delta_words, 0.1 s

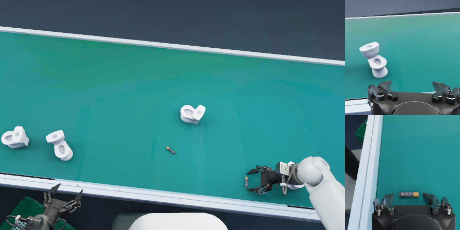R 343 1244 276, -50 87 6, 11 0 99, 67. L -353 1133 227, 19 59 78, 97 0 -24, 89. Camera 1262, 2 91 42, 100 -2 0

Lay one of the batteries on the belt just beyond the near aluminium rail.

R left 3 down 8 away 2 tipaway 0 close 11
